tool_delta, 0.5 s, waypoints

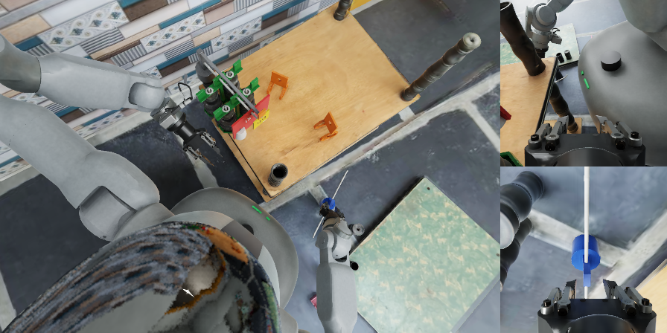R 333 1136 85, 24 86 45, -86 -2 50, 40. L -110 872 212, 58 66 -47, -76 24 -60, 39. Camera 1257, 0 98 21, 100 0 0

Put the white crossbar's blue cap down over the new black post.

R503495534501501499499 L500500500500500500501
